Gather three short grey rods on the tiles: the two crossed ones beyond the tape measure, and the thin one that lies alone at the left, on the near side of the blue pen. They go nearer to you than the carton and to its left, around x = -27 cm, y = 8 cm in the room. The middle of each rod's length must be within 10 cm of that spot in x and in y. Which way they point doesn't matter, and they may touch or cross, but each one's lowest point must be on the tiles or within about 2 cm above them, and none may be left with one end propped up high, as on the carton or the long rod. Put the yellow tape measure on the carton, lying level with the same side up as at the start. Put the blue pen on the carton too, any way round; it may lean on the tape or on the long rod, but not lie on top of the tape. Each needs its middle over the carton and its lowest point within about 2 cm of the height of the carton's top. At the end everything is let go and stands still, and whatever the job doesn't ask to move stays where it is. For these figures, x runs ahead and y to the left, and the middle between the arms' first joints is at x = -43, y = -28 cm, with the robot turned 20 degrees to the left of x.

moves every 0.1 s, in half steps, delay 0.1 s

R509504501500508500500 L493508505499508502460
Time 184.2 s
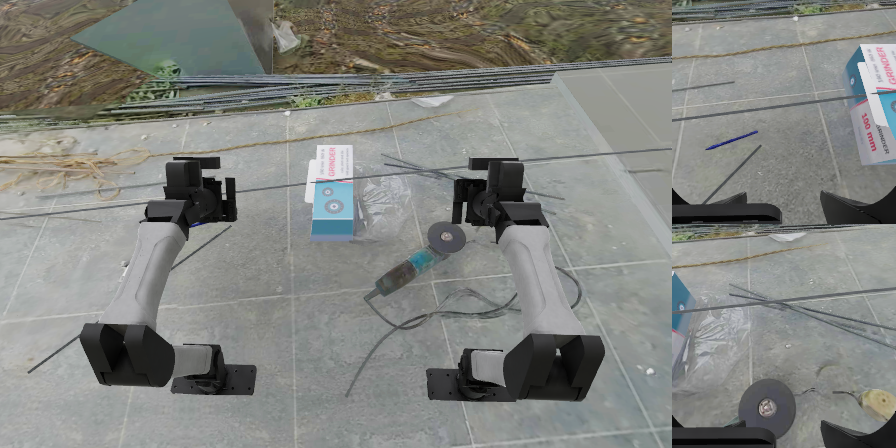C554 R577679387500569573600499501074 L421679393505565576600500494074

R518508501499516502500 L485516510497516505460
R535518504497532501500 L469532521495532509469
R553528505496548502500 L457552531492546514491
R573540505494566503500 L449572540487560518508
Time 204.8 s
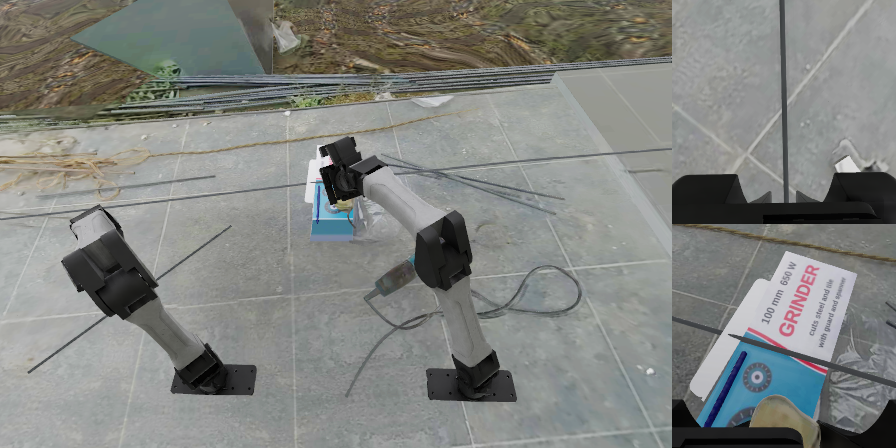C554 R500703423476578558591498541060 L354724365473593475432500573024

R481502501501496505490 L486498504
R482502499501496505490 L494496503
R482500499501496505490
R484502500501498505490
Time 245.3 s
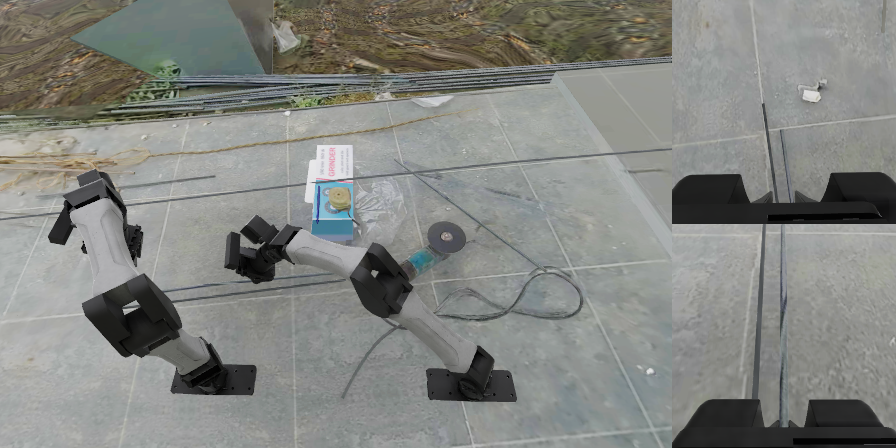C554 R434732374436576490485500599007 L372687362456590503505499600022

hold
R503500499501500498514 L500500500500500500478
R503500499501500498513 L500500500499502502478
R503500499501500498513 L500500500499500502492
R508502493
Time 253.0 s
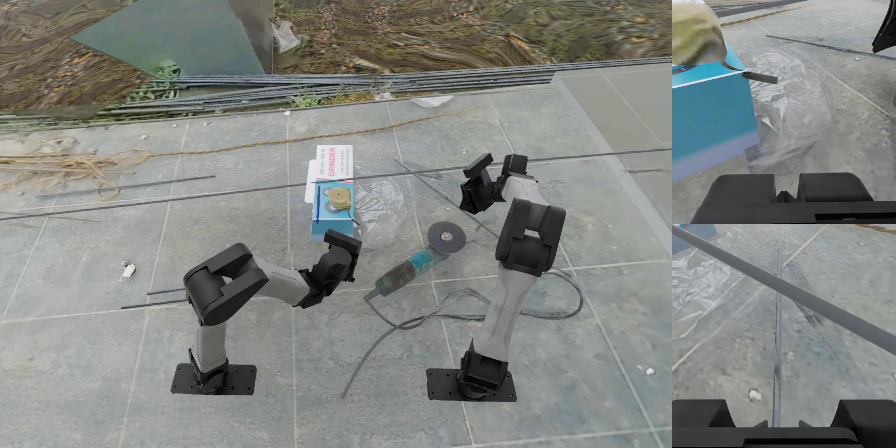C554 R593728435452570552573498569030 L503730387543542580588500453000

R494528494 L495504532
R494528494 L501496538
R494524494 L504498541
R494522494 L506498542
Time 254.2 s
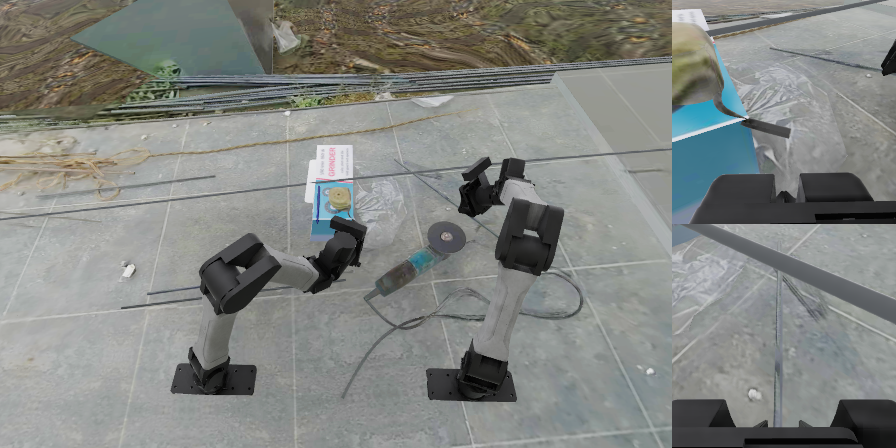C554 R593731435452571552573499568030 L508729399543538582589499454000

R498508496 L484514507495500509500
R498508496 L484514507493500508500
R498508496 L484514507493500508500
R498508496 L484514507493500508500
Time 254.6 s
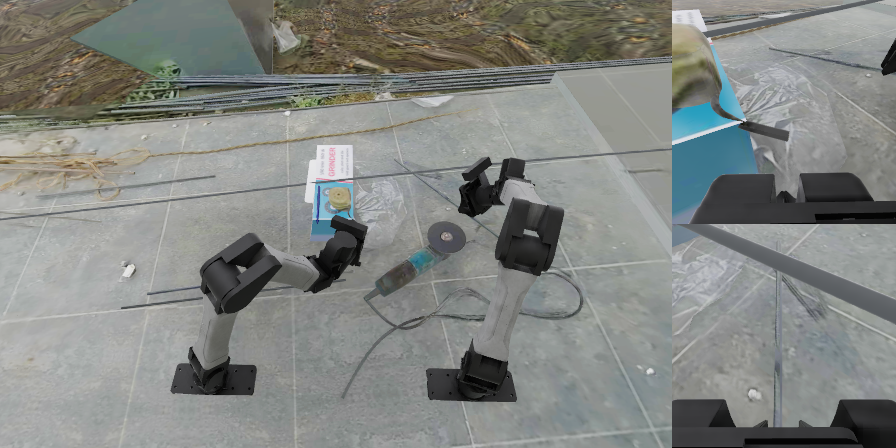C554 R593731435452571552574499568030 L508729399543539581588499453000

R498508496 L485512505496498507500
R498508496 L490510501
R498508496 L497506498
R498508496
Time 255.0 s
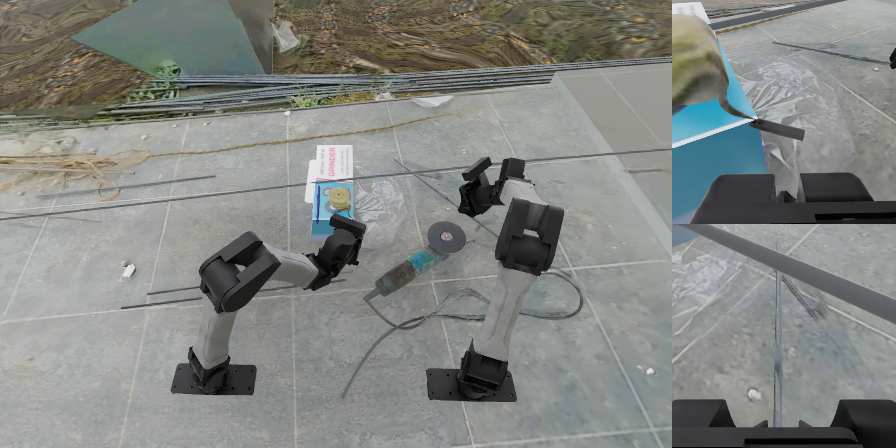C554 R593731435452571552574499568030 L506731400542542581589501454000

R498508496
R498508496
R498508496
R494506494499498497469 L500496493
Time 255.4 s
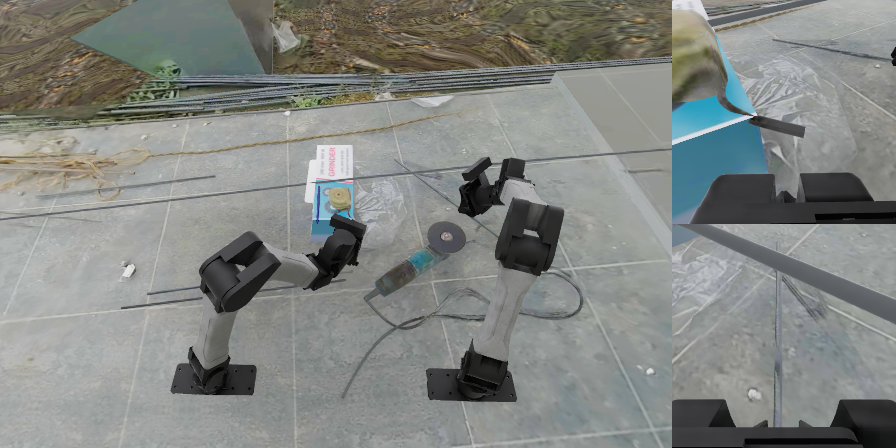C554 R593731435452571552574499568030 L506731400541542581589501454000

R492504491499498497469 L497492485
R493498492499498497483 L492492470
R496498491500498496491 L484490456
R496498491498498496491 L477492448
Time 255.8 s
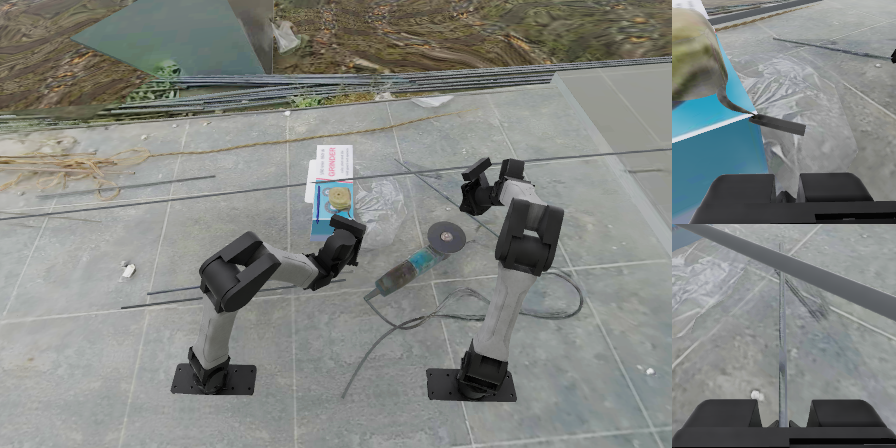C554 R592731435452570553574500568008 L505731399542542581589501454000

R496498491498496496491 L477494443
R495486493 L482498455
R495474493 L483504465
R495458488 L485508473
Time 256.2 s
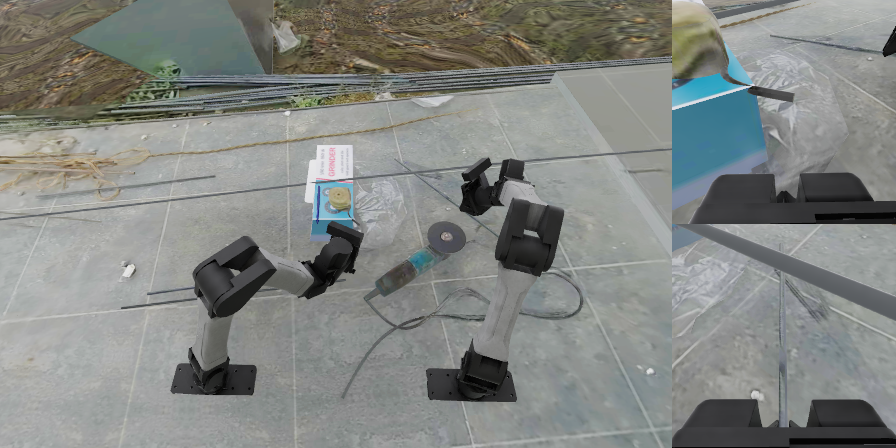C554 R592731435452570553574500568008 L504731394542541581588502453000

R496442484 L486512476
R497430473498494496491 L487512479
R498416464498492496491 L488514481
R498418467498492499492 L492514491
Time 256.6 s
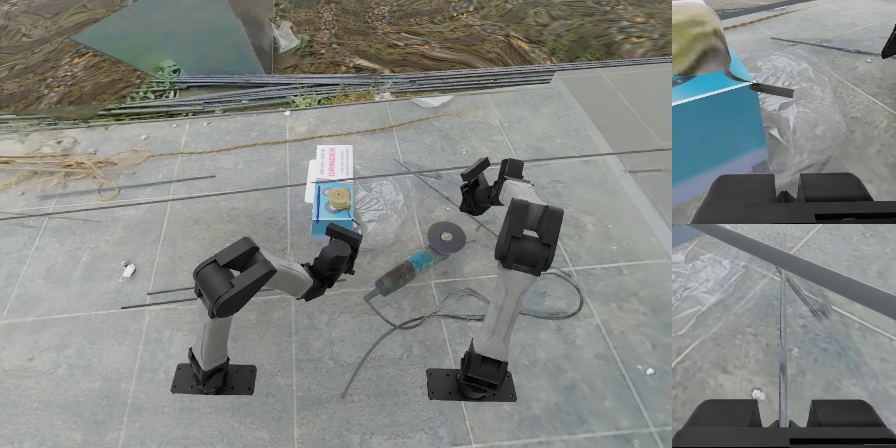C554 R591731433452572550573501569008 L504731393543540581588502453000

R500418479503494499492 L495514497
R504418493508496498492 L499514506
R504416500511498497492 L503512515
R506416501513498498492 L508512518
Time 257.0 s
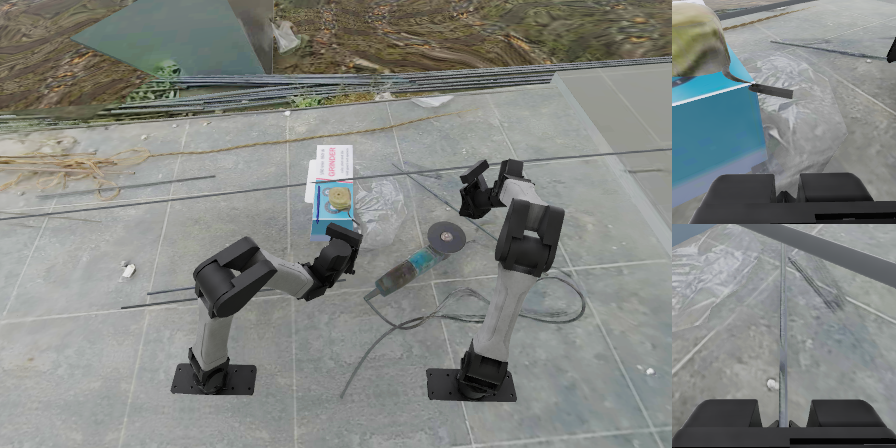C554 R591731430451574547571503570008 L505731394543540581588502453000

R505416503513498498492 L506512522
R508420507513500498492 L500512523
R506432513515500497492 L500512523
R506452517514500499492 L500512521
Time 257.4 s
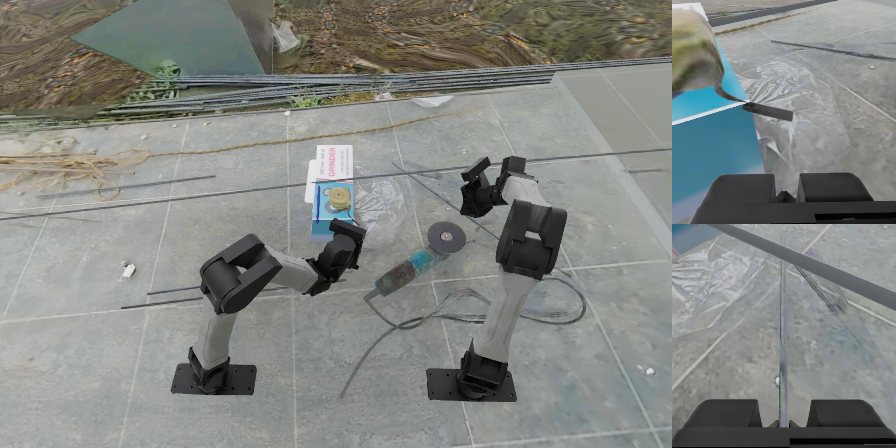C554 R590724429451573547571502570008 L506731399542539582589501454000

R504476514510498499492 L500512516
R503496511 L498512508
R501506505 L495512501
R500508504 L494512499
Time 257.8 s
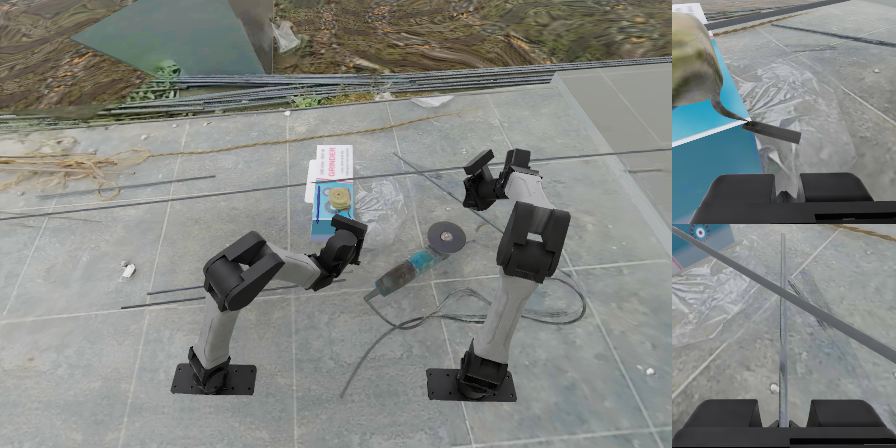C554 R591720430452572550571499570008 L507731401542540582589501454000

R500508504 L494512499
R501508503 L494512499
R501508503 L494512499
R501508503 L494512499
R501508503 L494512499
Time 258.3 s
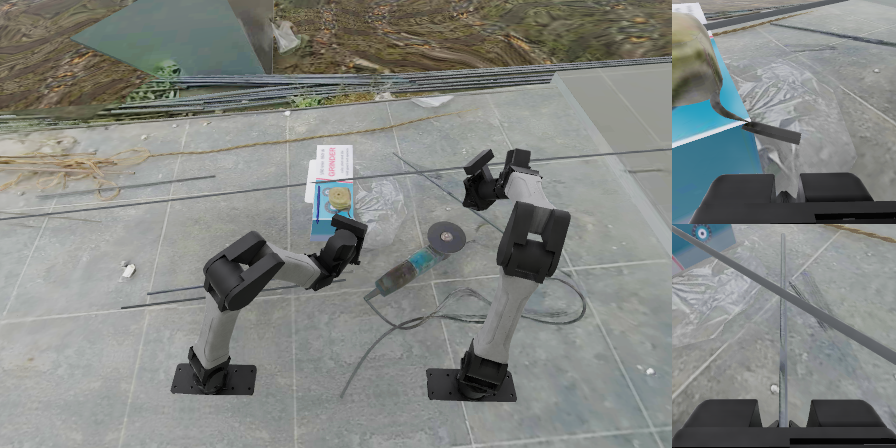C554 R590719430451572550570499571008 L507731401542540582589501454000

R501508503 L494512499
R501508503 L494512499
R501508503 L494512499
R501508503 L494510499
R501508503 L494510499
R501508503 L495498493
R502508501 L494486487
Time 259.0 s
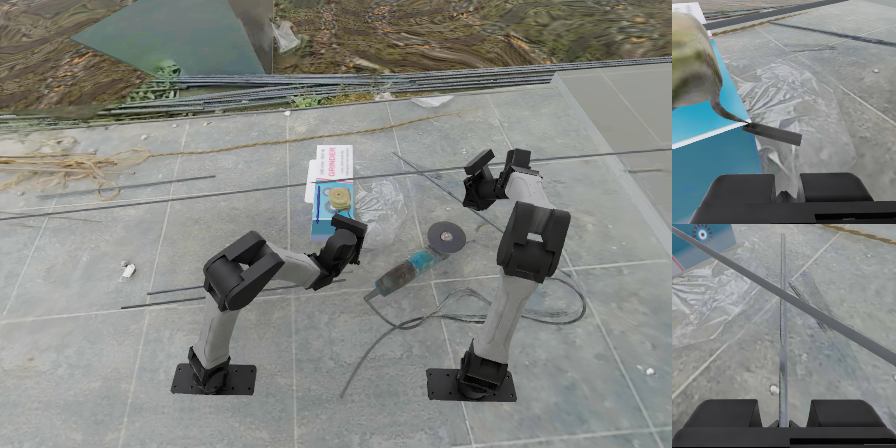C554 R590720430451571550570499571008 L507731401542540581589501454000

R502506501 L495480469496502502500
L494476450496504502500
L498480432496508502500
L502484420498512499500
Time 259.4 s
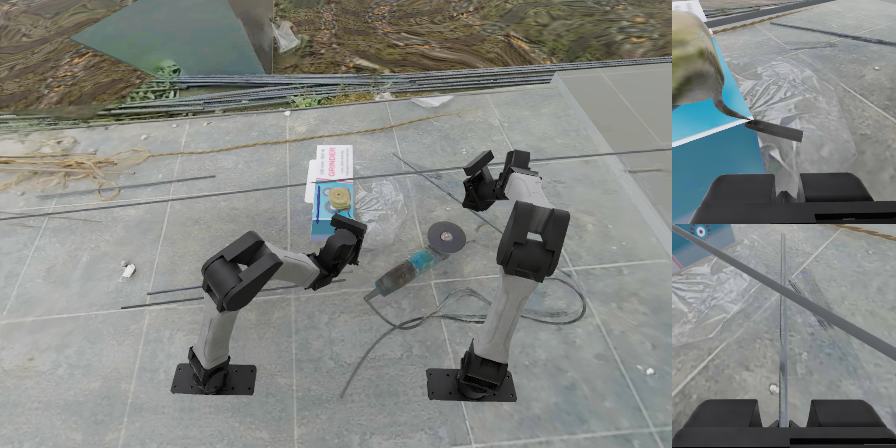C554 R591721430451572550571499571008 L506731400542541581589501454000

L511492425501512498500
L513498438501512498500
L513500454500510496500
L511504460499508497500
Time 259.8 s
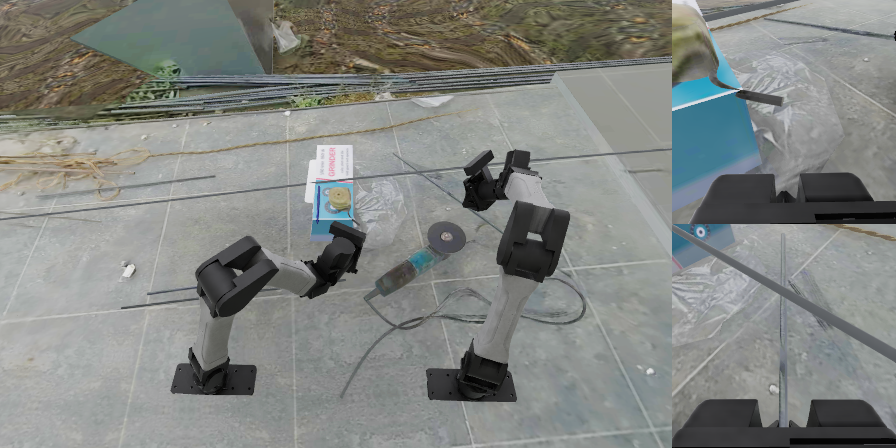C554 R591721431451571550571499571008 L506731394543541580588502452000

L515504470498508499500
L518504476498508499500
L521504487498508499500
L526504494498508499500
L529502503498508499500
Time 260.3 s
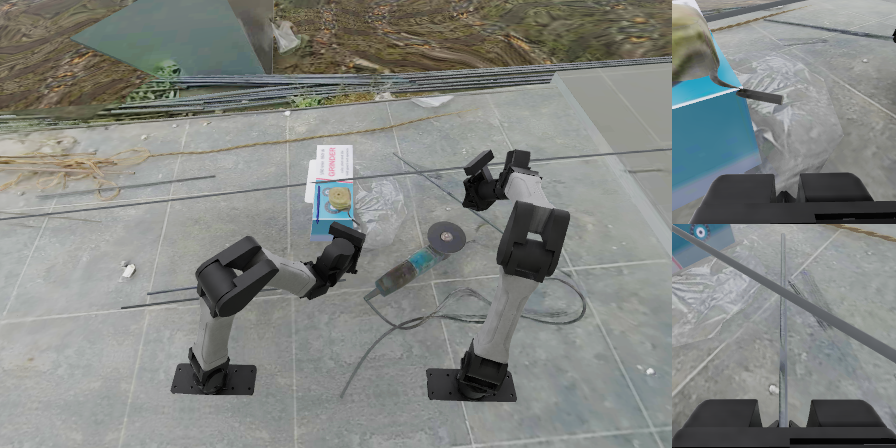C554 R591721431451571550571499571008 L506731394544541580587502451000

L527502509498508499500
L524504511498508499500
L521502516
L515502518
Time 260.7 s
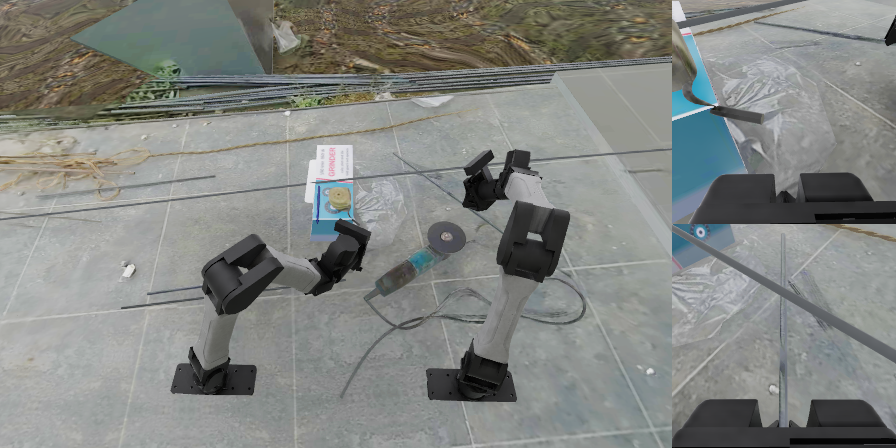C554 R591721431451571550571499571008 L511731397547540579586501448000

L512502519
L506502510
L503502502
hold
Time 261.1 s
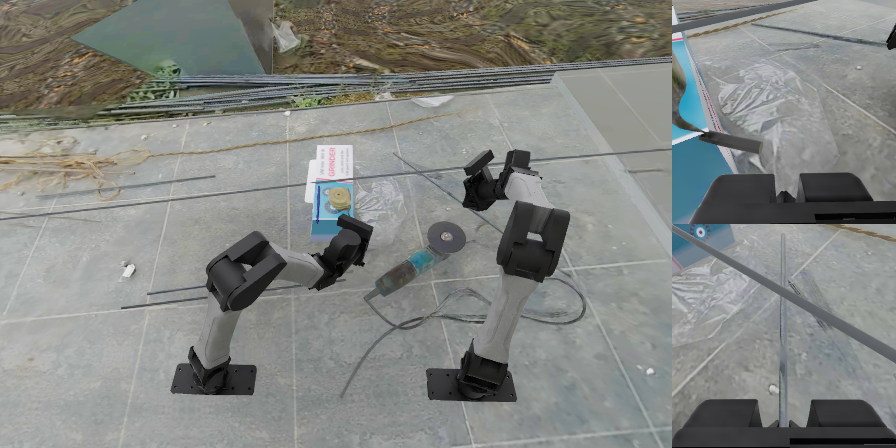C554 R591721431451571550571499571008 L512731400548540578585500448000

L502502497
L502502497
L502502497
L502502497
hold
L502502497
L501504498
L501502498
L502502497
L499502497
L496498491
L491492483
R504498493501494498492 L483482469
R508498486500486496492 L474472457
R514494476501474494492 L457458447497496501500
R516496461501464491492 L451446444
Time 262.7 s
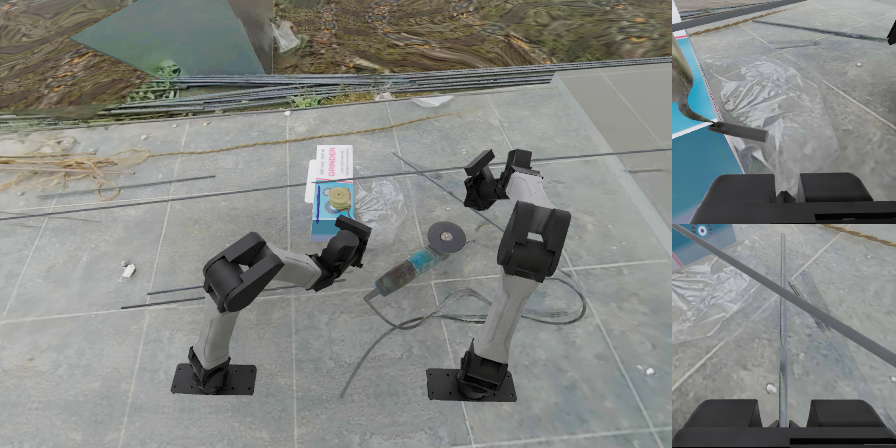C554 R593719431451571550567494574008 L508731396547543577585502448000

R514498444499452490492 L448434447498492499500
R510500430497444489492 L446420457501488494500
R503492423498440492492 L429412466502478492500
R495484416500438493492 L411406470501472491500
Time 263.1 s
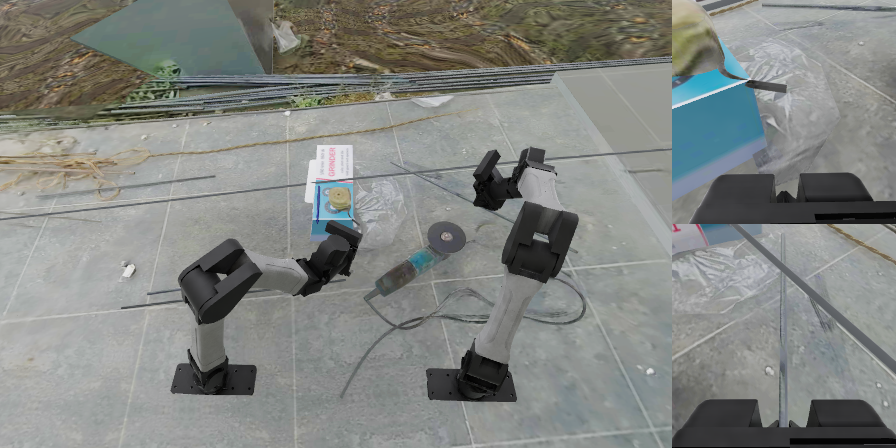C554 R598715428447573543548485586008 L499727388543550575586504448000

R477464408502436497492 L380408472498462492500
R464446403504436500492 L359414472494454494500
R429422392507438504492 L335422478490448497500
R399396384510442506492 L327434476489446498500
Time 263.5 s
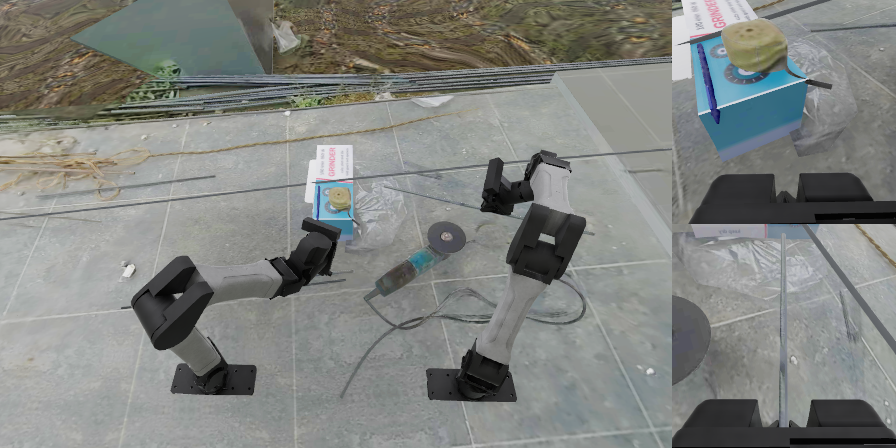C554 R596711419439574529521480596008 L481716383531555578593502462000

R363386382510452506492 L324444470487446499500
R335388382509460505492 L325452464484446500500
R310418393501468505492 L329454461482448499500
R306448404496474507492 L330454459482448499500
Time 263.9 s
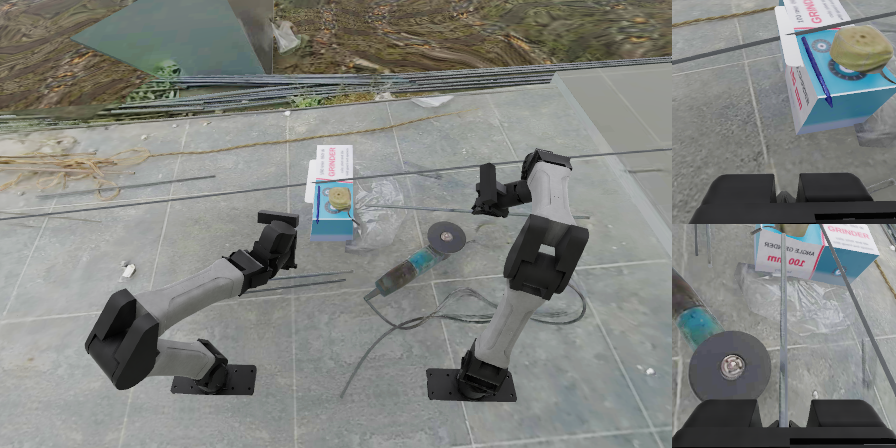C554 R576694407435572522500470595008 L453709380508564577599502488000

R318478420492486507492 L338444460486452496500
R331490437493494505492 L352432465489456491500
R337496450494500503492 L359426467493458489500
R339498458495504501492 L361428468494462490500
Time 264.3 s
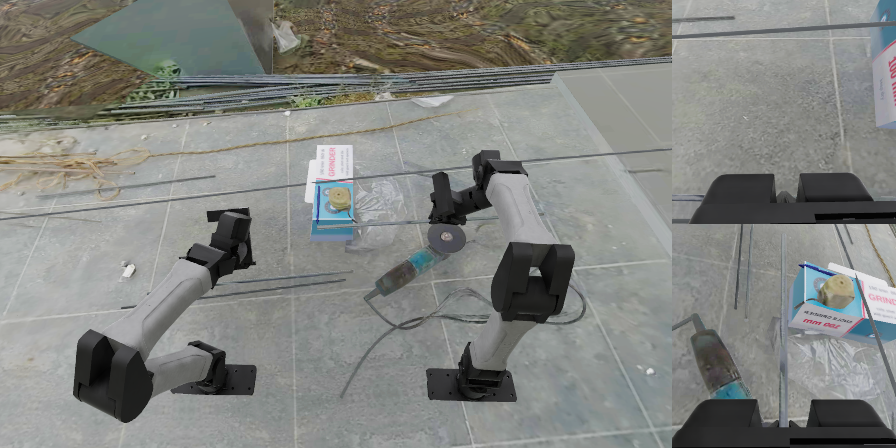C554 R545692396430571511488474596008 L425704374486574566598503518000

R343504465497508498492 L362432467494466490500
R347510469497510498492 L364432468493468492500
R350516476498512496492 L365430470495470493500
R352518480498514496492 L366434476495472493500
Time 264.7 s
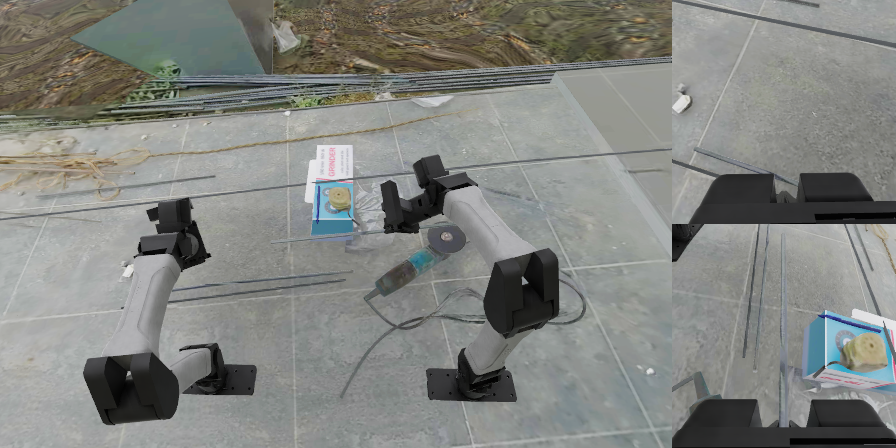C554 R516693389429571505483476596008 L399696368473581552590502544000

R351528486496516495492 L374442478495476493500
R351544490494516494492 L381444478497478494500
R349550498494516494492 L410450487501486498500
R346540503498516496492 L432456493504490500500
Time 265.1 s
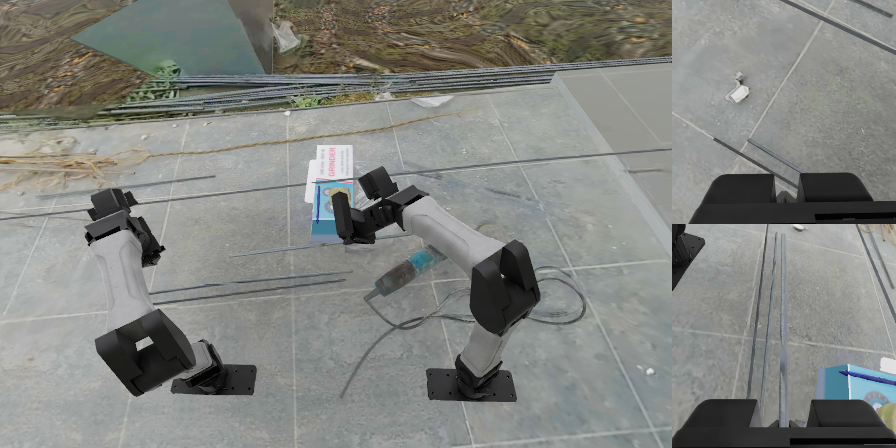C554 R491700383431573501482482597008 L377691363470587539580500560000

R341528507503514499492 L467464502507498504500
R337526505504514500492 L483470506510500506500
R341534503503512499492 L492472509511502509500
R344544498501512498492 L490470513513502510500
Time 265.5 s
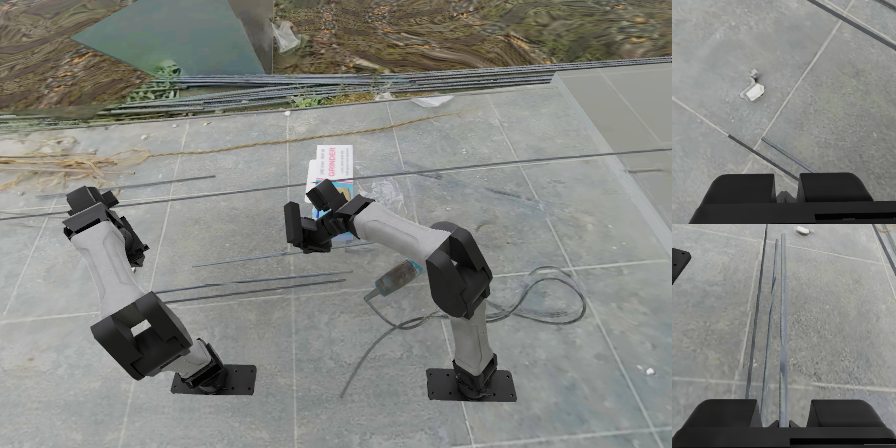C554 R464706382432573499481483597008 L374690362473589536579499561000

R358552499499512497492 L488470514514500512500
R368558497499512497492 L486470517515500513500
R400558498500510496492 L487472515515500513500
R429556498499510495492 L487472515514500512500
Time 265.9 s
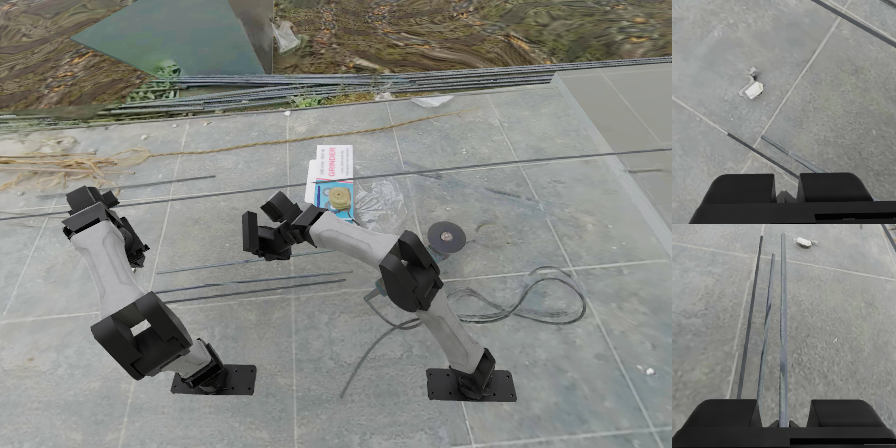C554 R440715382430572498481484597008 L375690362473589536580499560000

R462554499500510493492 L488474514515500511500
R477554503500510493492 L490482510509500508500
R492550502501508491492 L493492508506500506500
R492544502503508495492 L495498504
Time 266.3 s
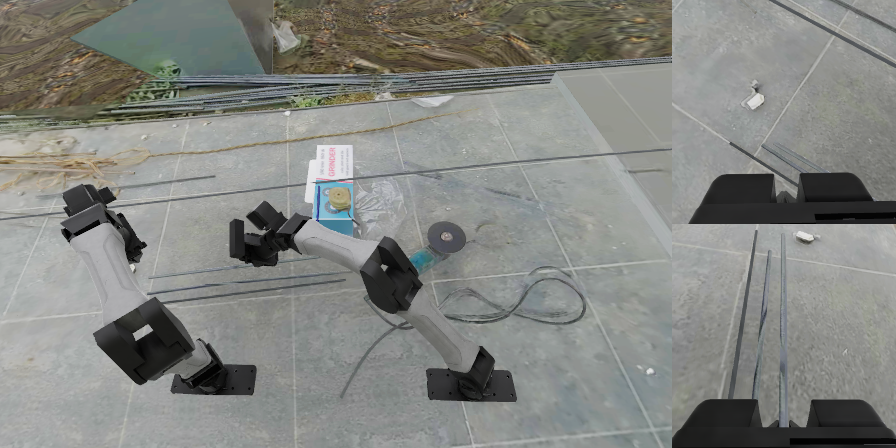C554 R435723382432573498482486597008 L373686363469586541580500560000

R492534502505506496492
R489526503505506499492 L499504497
R491526504505506499492 L502504497
R492528502505506499492 L502504497
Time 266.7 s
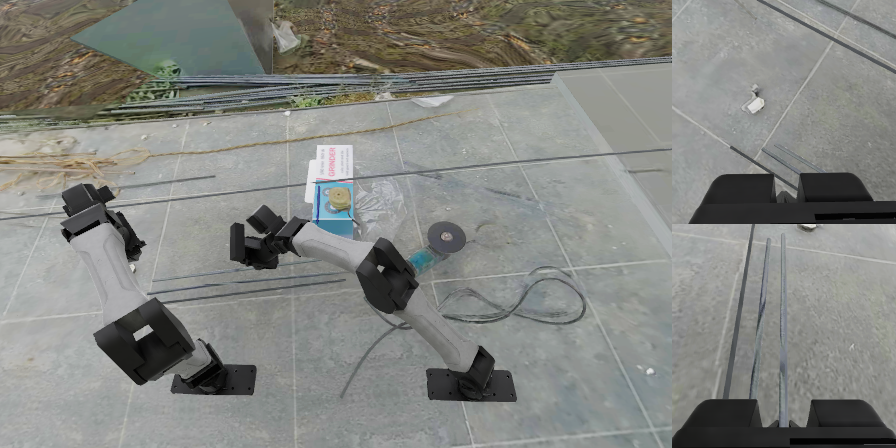C554 R434727383432573498483487598008 L373686364468585542580500560000

R495524501504506498492 L502504497
R496520500504506498492 L502504497
R499520497503506495492 L502504497
R499520497503506495492 L502504497
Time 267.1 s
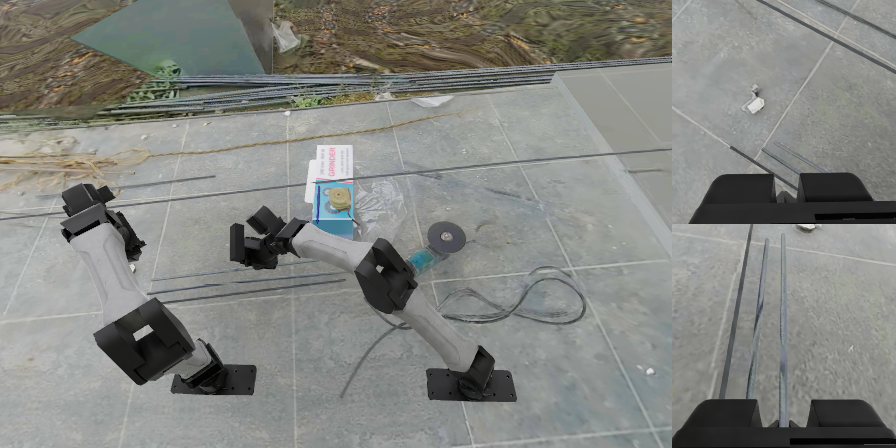C554 R434728383432573498483486598008 L373686364468585542580500560000

R499520497503506495492 L502504497
R499518497503506495492 L502504497
R500516496502504497492 L502504497
R499512495 L502504497
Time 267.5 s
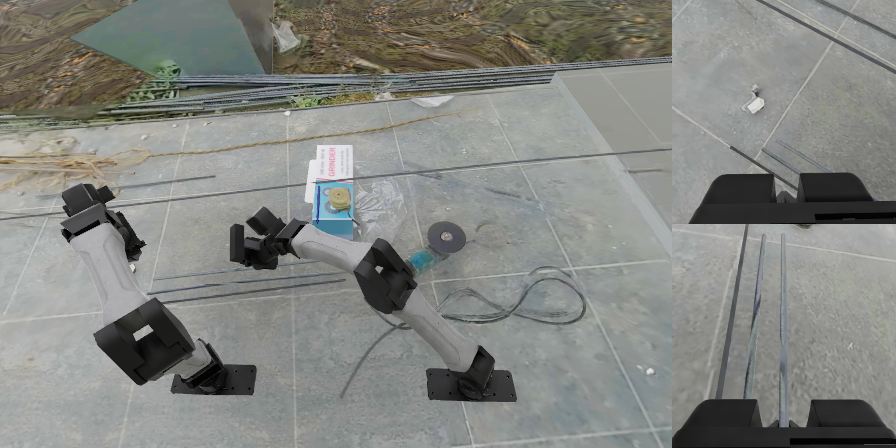C554 R434729384433574500485486598008 L373686364468585543580500560000

R499510495 L502504497
R502508497 L502504497
R504508498 L502504497
R505508499 L502504497
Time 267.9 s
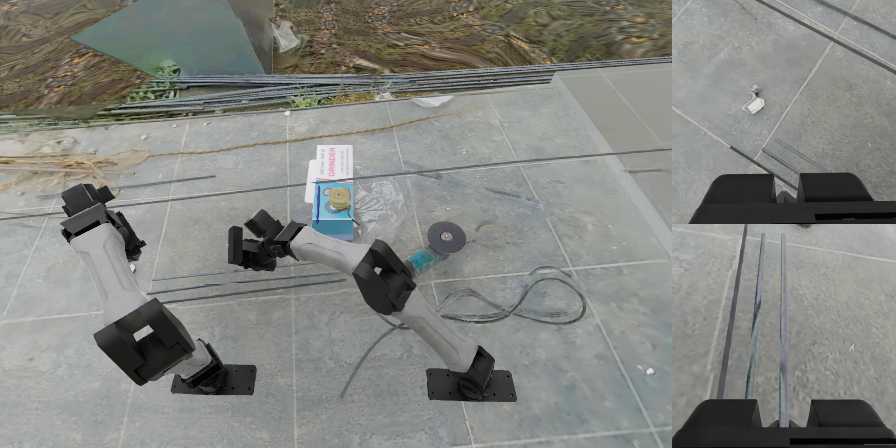C554 R433730383432574501485485598008 L373686364468585543580500560000

R504504500 L502504497
L501504498
hold
hold
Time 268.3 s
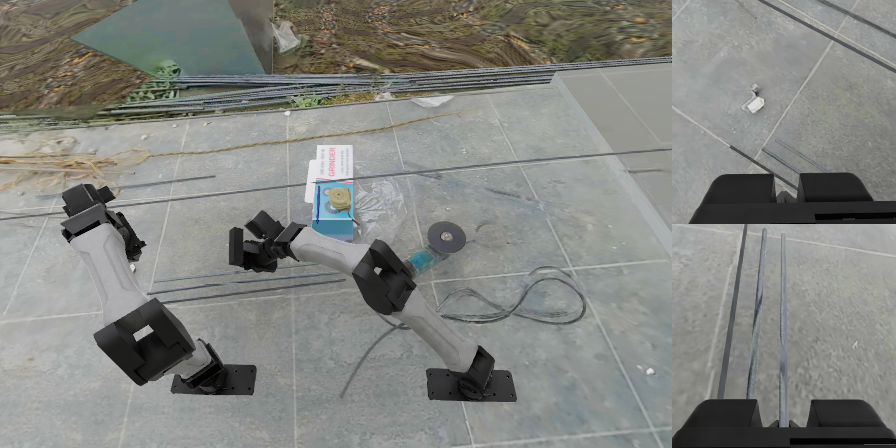C554 R434731383433574501485486598008 L373686364469585542580500560000

hold
R502496501500500500514
R502496501500500500514
R502496501500500500513
R503498499
R507482495
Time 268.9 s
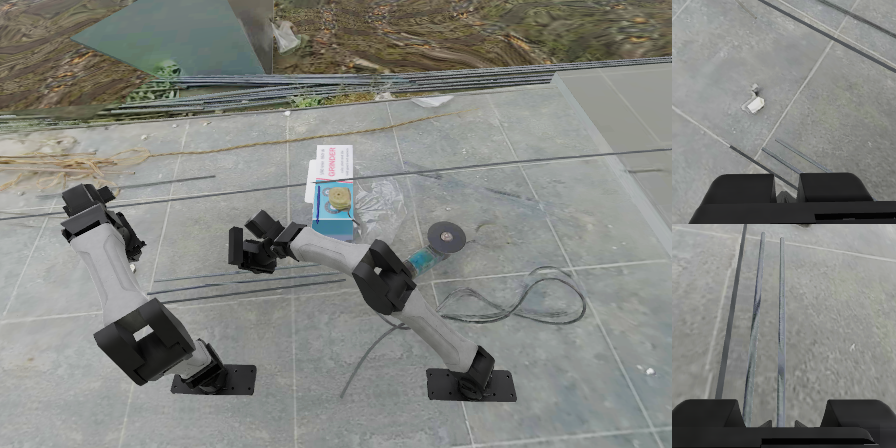C554 R433730383432573501485485598022 L373686364469585542580500560000

R508462493
R522424490498504499500
R539390488497508498500
R582376499496518500500
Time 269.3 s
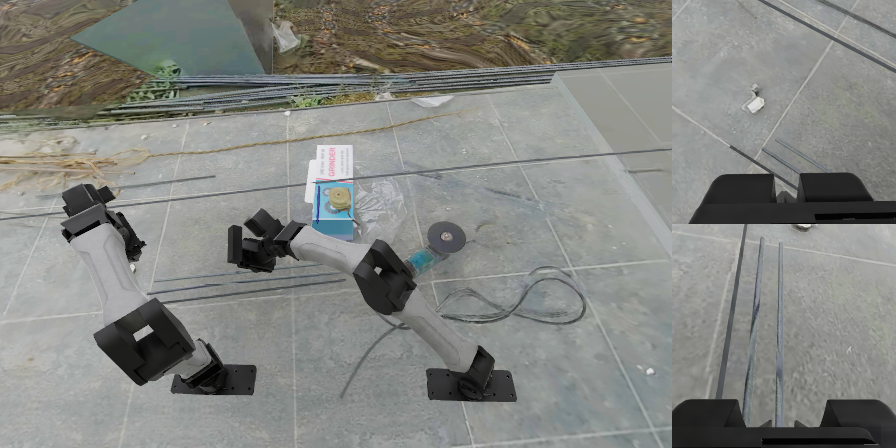C554 R433727383432573501485484598022 L373686364469585542580500560000

R620370509495528501500
R654390524492536502500
R664410548493544508500
R663430557495548509500
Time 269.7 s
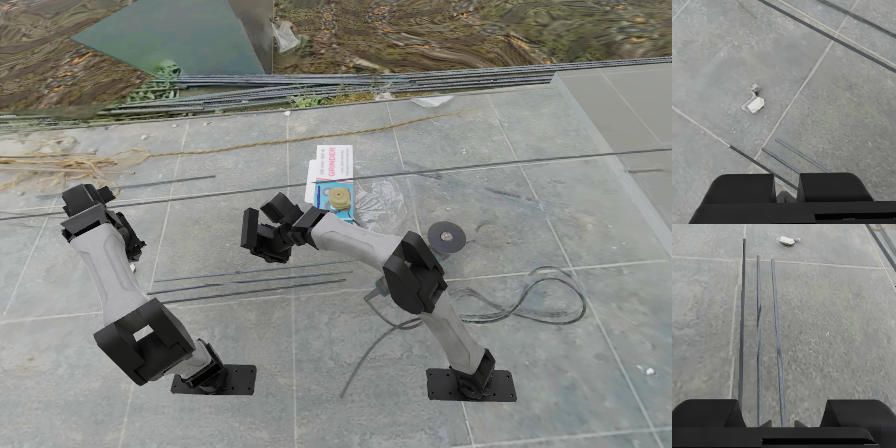C554 R450709383431572506496487599022 L373686364469585542580500560000

R660438555495548509500
R653440551497550512500
R652436549499550513500
R656444553499554513500
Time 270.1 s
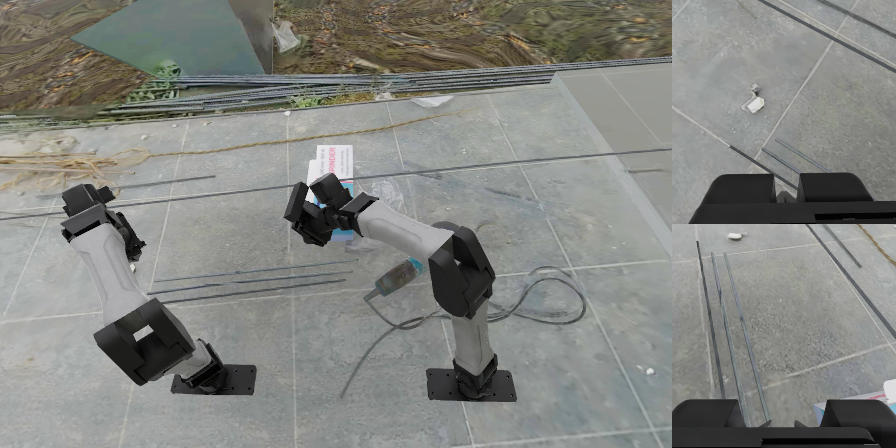C554 R480700392432569523524491597022 L373686364469585542580500560000

R658452559501558514500
R656478565501564514500
R655502567498568515500
R637534575501572514500
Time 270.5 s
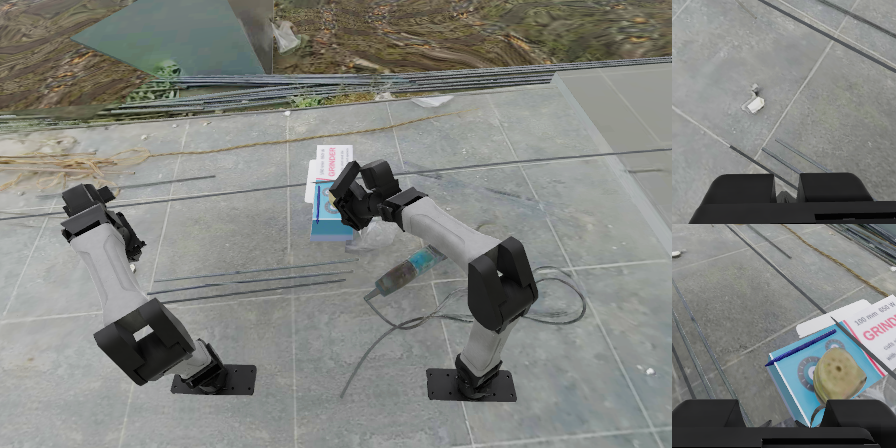C554 R506695403438564545554494584022 L373686364469585542580500560000

R622556580503574515500
R597582584505574515500
R581596591510576515500
R556606588509564512500
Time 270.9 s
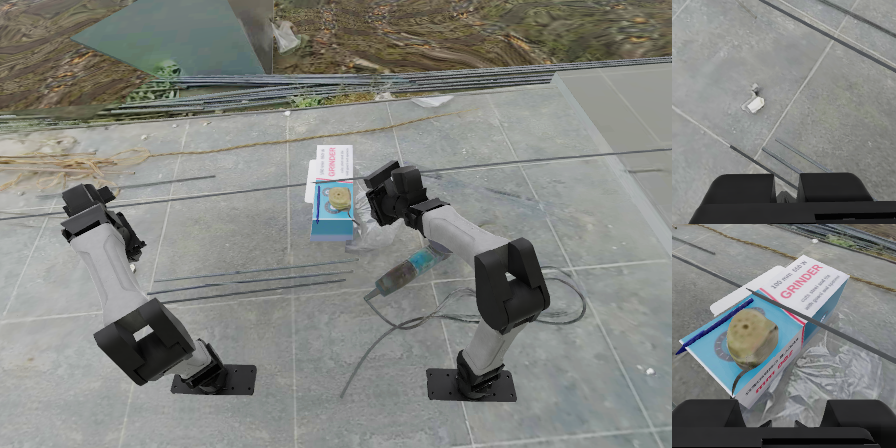C554 R524706413454560566580497560022 L373686364469585542580500560000

R541616577506554510500
R528590555505538507500
R520564542506526506500
R515542527507518504500
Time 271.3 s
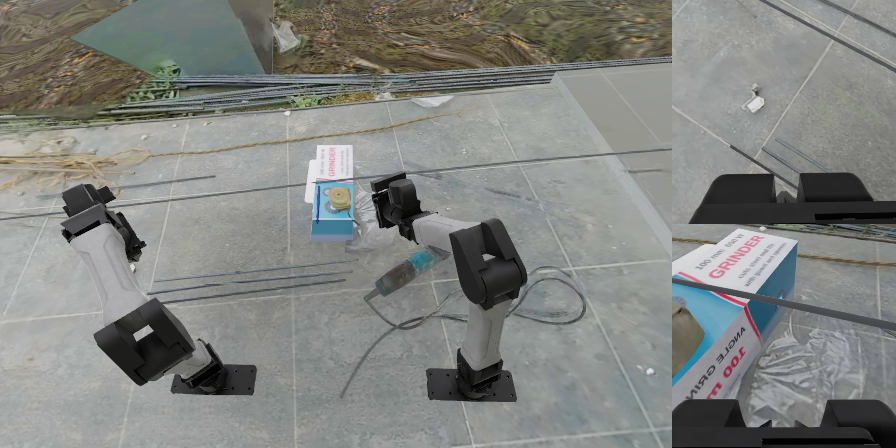C554 R527723421465558574590499543022 L373686364469585542580500560000

R513540517503512502500
R515544506500510500500
R517550498497508498500
R517552494495506497500
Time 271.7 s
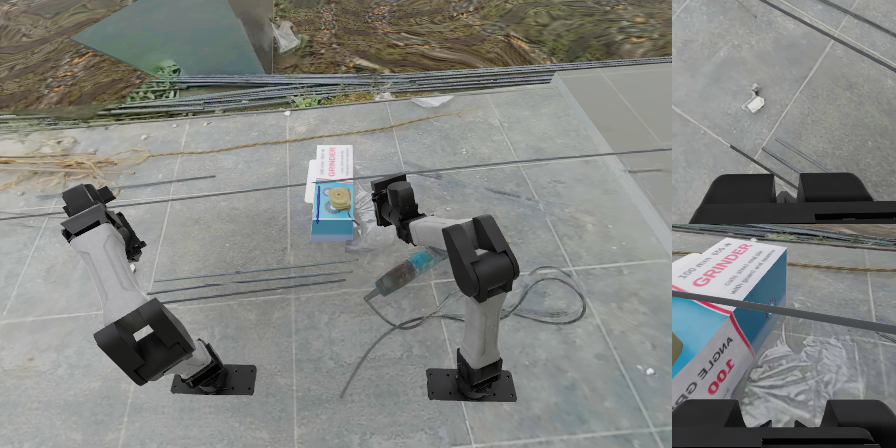C554 R527724425466553578592499540022 L373686364469585542580500560000

R517550491493506496500
R517546491492506498500
R518544489492506498500
R521542491492506498500
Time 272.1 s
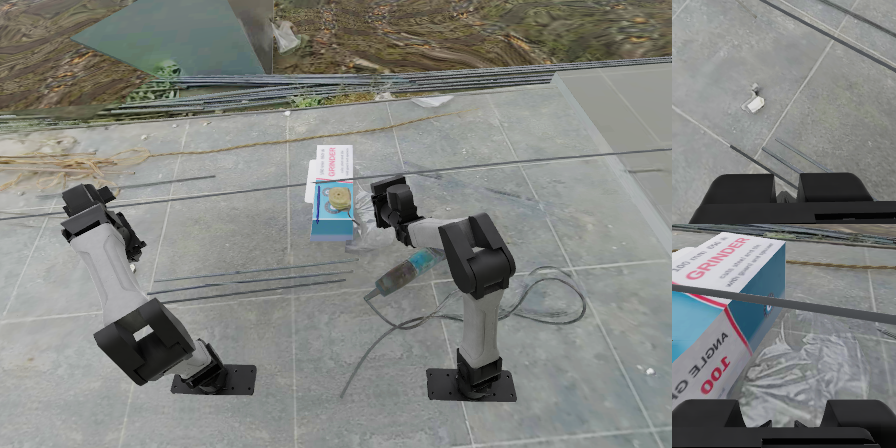C554 R527726425467553578592499540022 L373686364469585542580500560000

R526540494490506497500
R532538500490508497500
R534536506490508497500
R533532510490508497500
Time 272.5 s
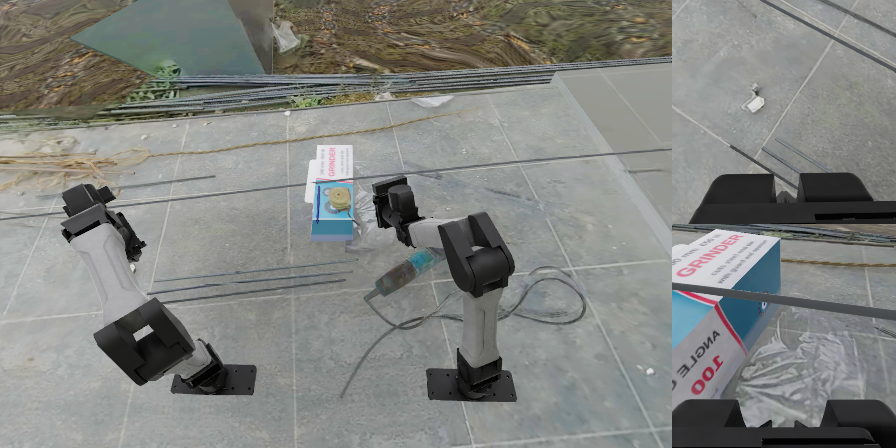C554 R529728426468553578593499538022 L373686364469585542580500560000

R530526515493508496500
R529518521495508497500
R529518521495508497500
R529520517493508496500
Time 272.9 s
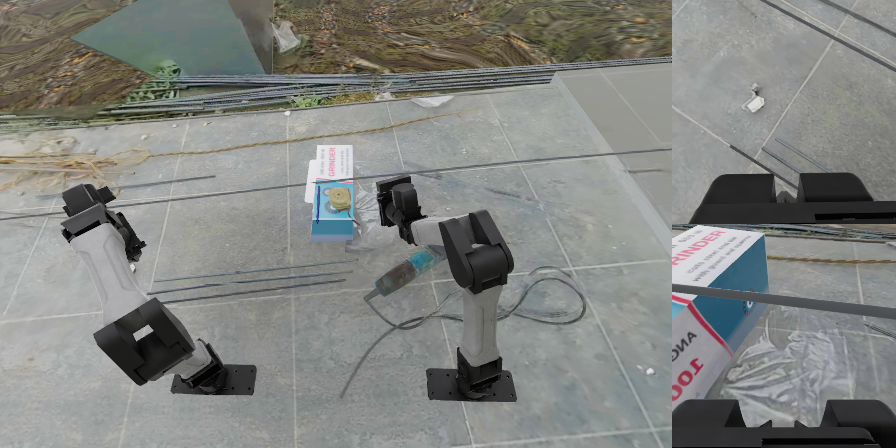C554 R532729429470553579594499535022 L373686364469585542580500560000

R527520513492506498500
R522522506492504498500
R516524500490504497500
R512526495490502497500
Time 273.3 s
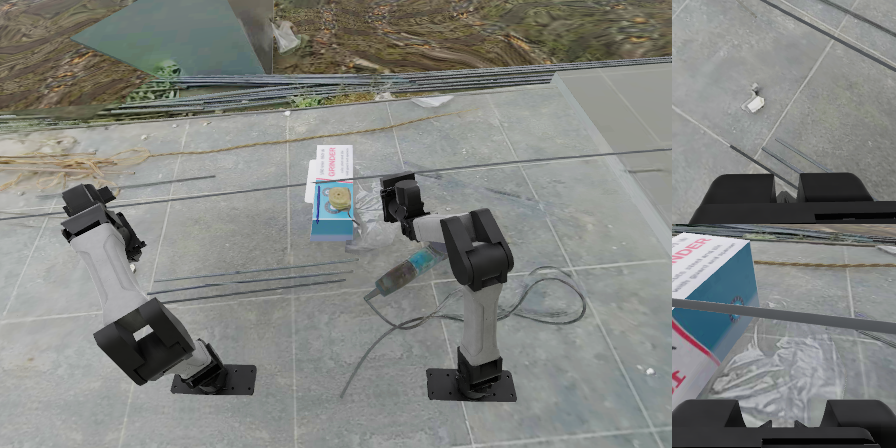C554 R534728432472552581594499533022 L373686364469585542580500560000

R510524494490502497500
R508524493490502497500
R508526493490502497500
R508524493490502497500
R509520492490502497500
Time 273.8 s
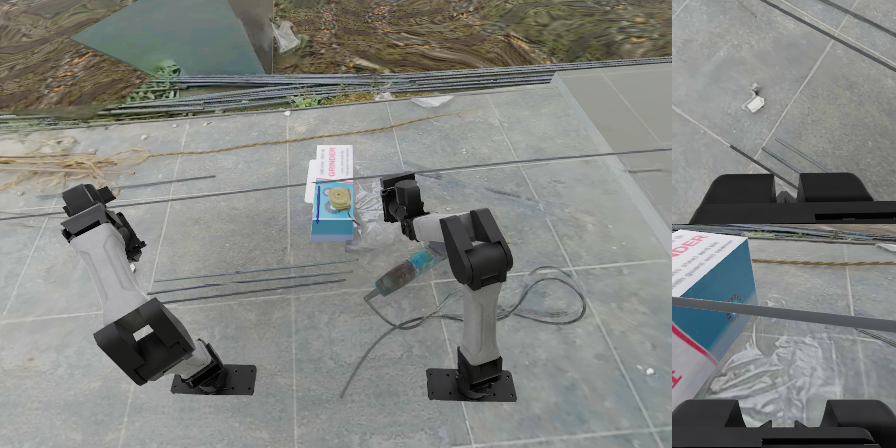C554 R534730432472553580594499533022 L373686364469585542580500560000

R508516493492502498500
R509516492495500497500
R508514493495500497500
R507514492
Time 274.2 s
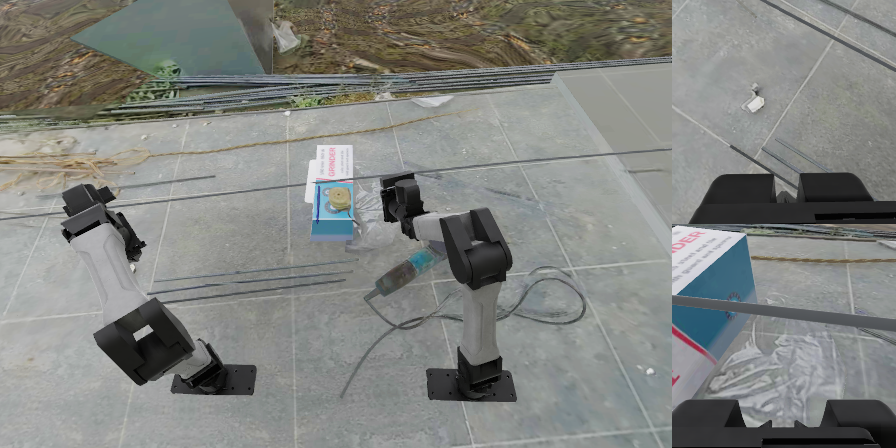C554 R535730432473554580594499533022 L373686364469585542580500560000

R507514492
R507514492
R507514492
R505512491
R504512493
R504512493
R502512492
R502512492
R504512493
R502512492
R502510492
R502510492
R504510493
R504510493
R502510492
R501510494
R501510494
R503510495
R501510494
R506506501497502501500
R511500509500504500500
R518500517500506500500
R524498523502510501500
R529498530504512500500
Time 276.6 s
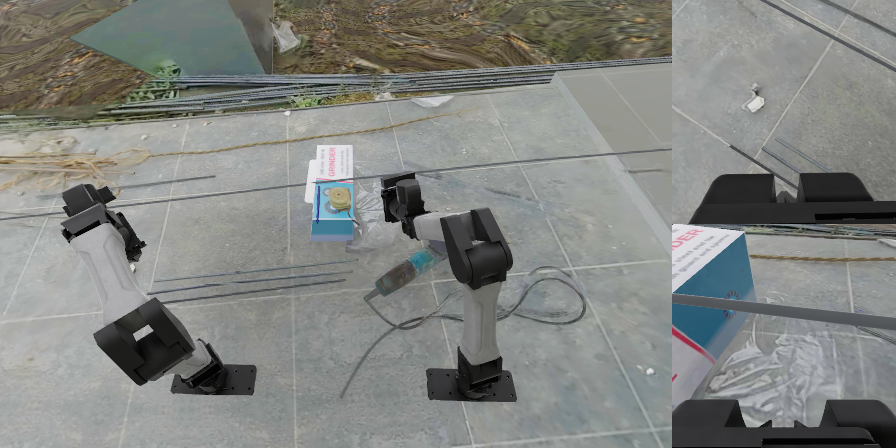C554 R535730432472555579594500534022 L373686364469585542580500560000

R536498537508514502500
R539498541508516502500
R542498540509518501500
R537498535509516501500
